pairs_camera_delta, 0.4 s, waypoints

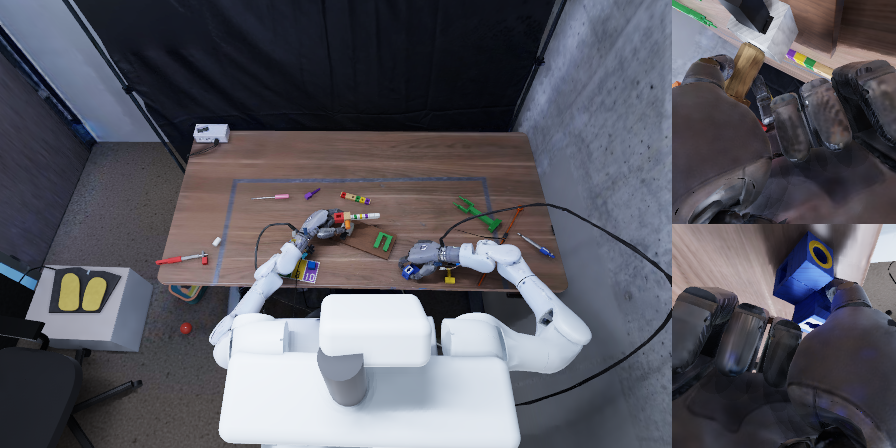R 259 175 1374, -18 60 78, 65 67 -37, 25, tips -51 -148 238, -49 -183 239, -25 -147 137, -3 -149 133, 15 -155 126. L 40 -4 1426, 87 16 46, -9 -87 48, 19, tips -69 152 225, -70 181 226, -35 153 129, -16 156 127, 5 164 120. Camera 1321, -2 -48 -88

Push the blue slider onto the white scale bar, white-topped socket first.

R: position x=-1 y=-1 z=-1 rotation rx=+0.0 ry=+0.0 rz=+0.0 grip=-25 | L: position x=+2 y=+1 z=+1 rotation rx=-0.2 ry=+0.1 rz=+0.3 grip=-19 thumb thumb_x=+0 thumb_y=+0 thumb_z=+0 ring ring_x=+0 ring_y=+0 ring_z=+0
